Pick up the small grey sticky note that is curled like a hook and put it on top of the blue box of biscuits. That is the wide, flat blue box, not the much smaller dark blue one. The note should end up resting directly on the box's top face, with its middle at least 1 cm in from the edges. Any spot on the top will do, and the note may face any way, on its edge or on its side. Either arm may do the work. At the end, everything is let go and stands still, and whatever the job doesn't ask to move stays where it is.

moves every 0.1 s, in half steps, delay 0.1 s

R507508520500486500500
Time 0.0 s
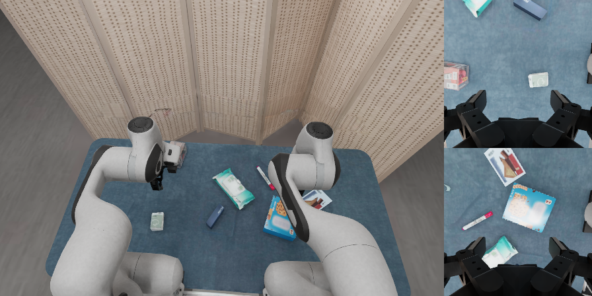C557 R570727358501600503499503400085e567647237 L449729364499600503492502400085e441647244

R514516541500474500500
R524526567500466500500
R531536586498464500500
R535542596496466498500
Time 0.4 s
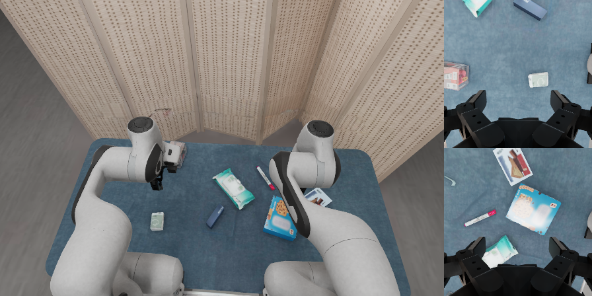C557 R571728362500600504510504401085e568645241 L449729364499600503492502400085e441647244

R538548600494466498500
R538550602496466496500
R536548602496466496500
R536550602496466496500
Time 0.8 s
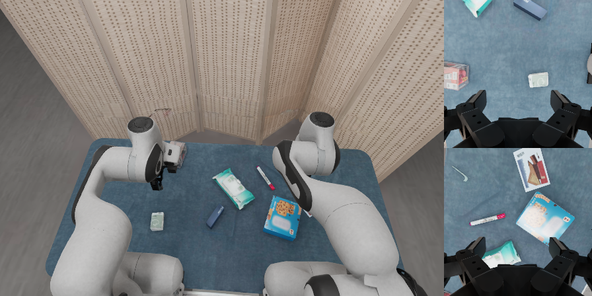C557 R575733372499600504523504403085e570640254 L449729364499600503492502400085e441647244

R536550600496464498500
R538550600498466498500
R538554600498466498500
R535556598498466498500
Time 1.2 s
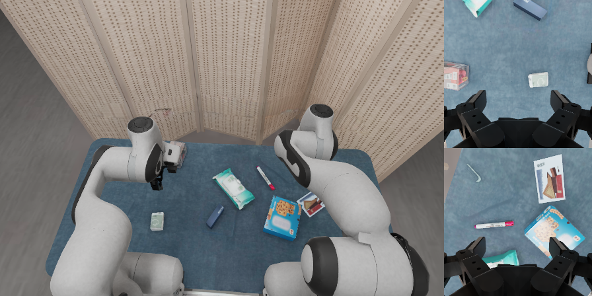C557 R580740386499600503540503408085e571638272 L449729364499600503492502400085e441647244

R533558596498466498500
R529560597498466498500
R529564597498466500500
R527564597498468502500
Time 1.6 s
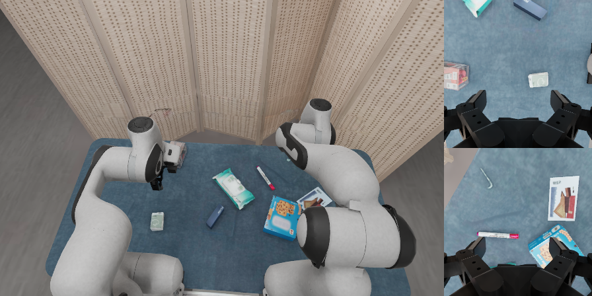C557 R585747398501600502555501416085e572639287 L449729364499600503492502400085e441647244

R527568595498468502500
R527570595500468502500
R529572591500468502500
R529576587500468500500
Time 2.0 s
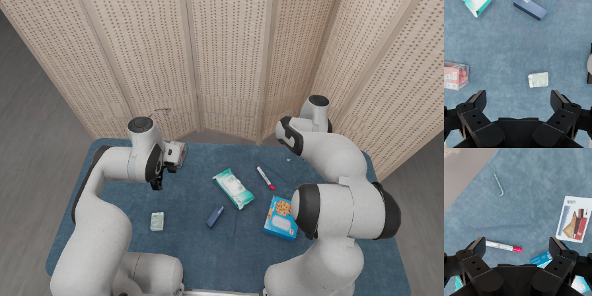C557 R588755409500600501567500426085e572643302 L449729364499600503492502400085e441647244

R531580584500468500500
R531582582500468502500
R528586579500468502500
R526590577500468502500
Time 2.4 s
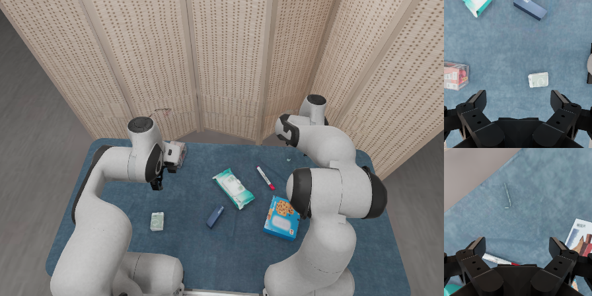C557 R592764418501600500577499436085e572648313 L449729364499600503492502400085e441647244

R522590573500468502500
R518596567500470504500
R513600561502470504500
R513598557502472504500
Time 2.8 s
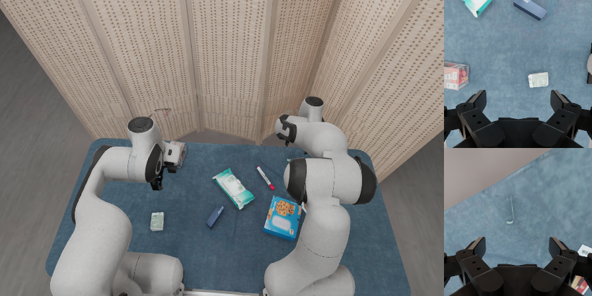C557 R595777427502600499586498450085e573656326 L449729364499600503492502400085e441647244

R508574544502480504500
R506566538502488504500
R506558532502494504500
R504554528504496504500
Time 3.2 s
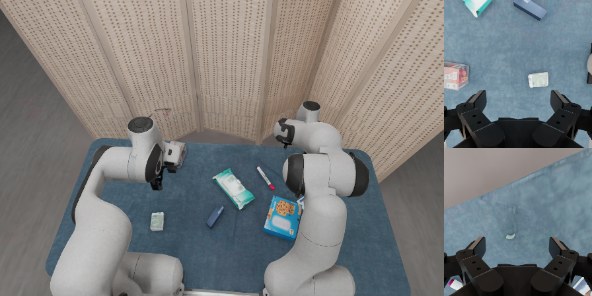C557 R597788431502600498591498458085e575663333 L449729364499600503492502400085e441647244

R503552524504498504500
R501542520
R501536518
R501532518
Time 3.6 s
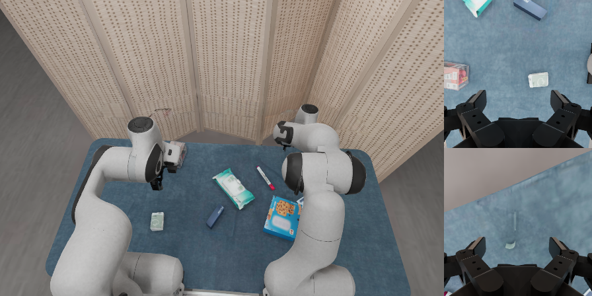C557 R597794432502600499591498458085e575667336 L449729364499600503492502400085e441647244

R501530516
R501530516
R501530514
R499530514
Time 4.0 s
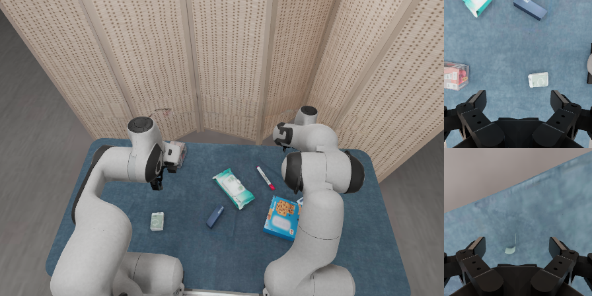C557 R597797433502600499591498458085e576668338 L449729364499600503492502400085e441647244

R499524514
R499518514502498504500
R499512514502498504500
R501510512504498504500
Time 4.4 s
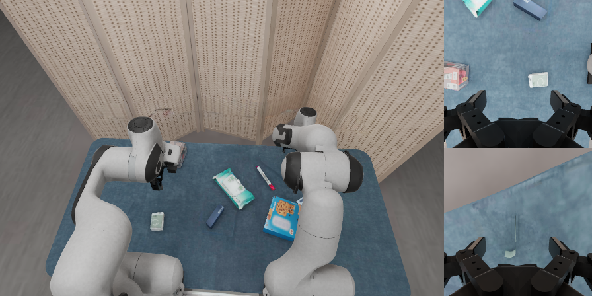C557 R597800433502600499591498458085e576670339 L449729364499600503492502400085e441647244

R501510512
R501510510
R499510510
R499510510
R499510510
R499510510
R501510510
R500510508
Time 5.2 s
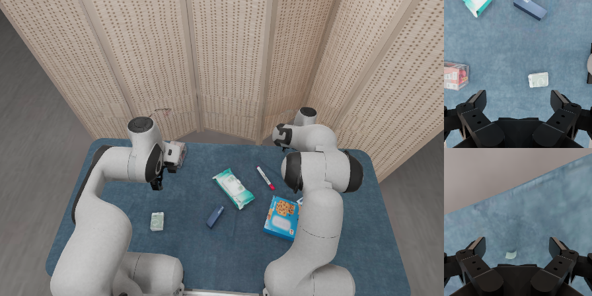C557 R597800434501600499591498459085e576670339 L449729364499600503492502400085e441647244

R502508506
R500506506
R498504506
R498502504
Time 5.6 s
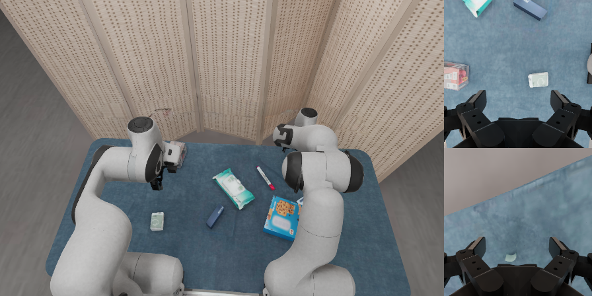C557 R597800434501600500591499459085e577671339 L449729364499600503492502400085e441647244

hold
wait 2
R500504500500500502460
R500508500500500502460
R500510498500502500460
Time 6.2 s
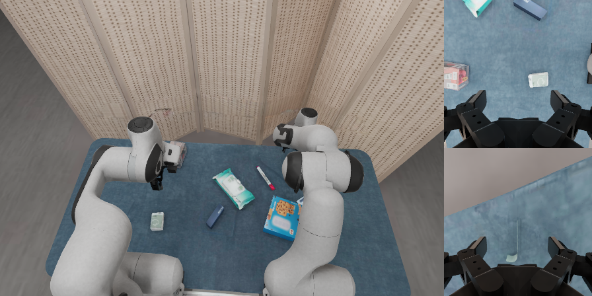C557 R597801434500600500591500459078e577671339 L449729364499600503492502400085e441647244

R500510498500502500460
R500508498500502500460
R500504500500502500460
R500502500500502500460
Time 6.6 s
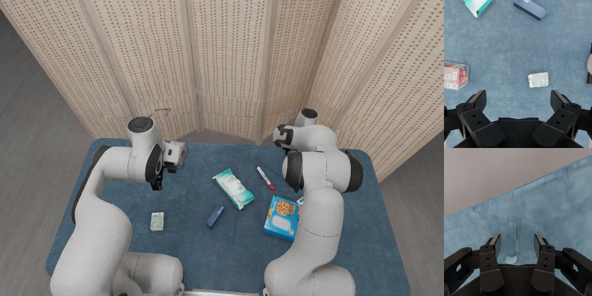C557 R597802434500600500591500459041e577671340 L449729364499600503492502400085e441647244

R500500500500502500464
R500500500500500500473
R500500500500500500482
R500500500500500500491
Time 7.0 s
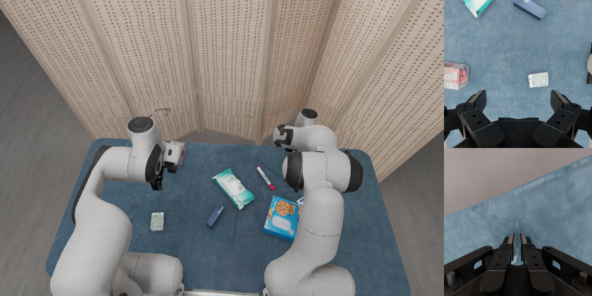C557 R597802434500600500591500459009e577671340 L449729364499600503492502400085e441647244

R500498500
R498492500
R498486500
R498466496
R498448492
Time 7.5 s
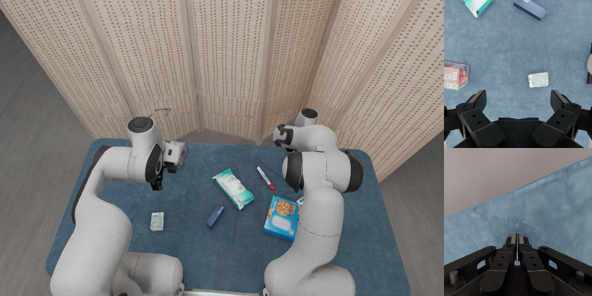C557 R597802434500600500591500459002e577671340 L449729364499600503492502400085e441647244

R495424482
R494408470
R489404451
R486406433494500500498
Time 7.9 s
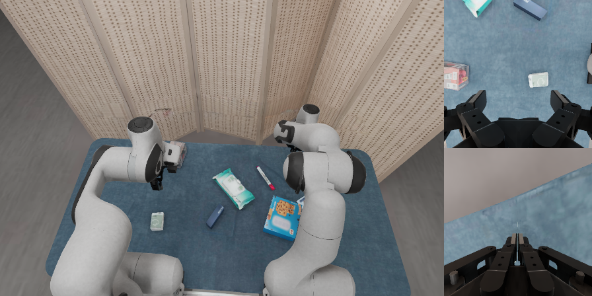C557 R597794436500600503591502459002e577668337 L449729364499600503492502400085e441647244

R488432435494500498498
R491456442494500498498
R493478452492500498498
R494492460492500496498
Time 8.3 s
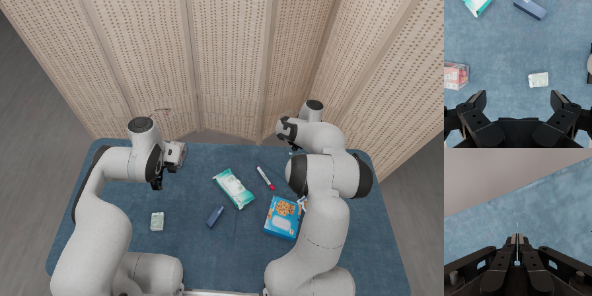C557 R596784433499600503591503458002e576661331 L449729364499600503492502400085e441647244

R494496466492500496498
R496494470494500496498
R496492472494500496498
R497490474494500496498
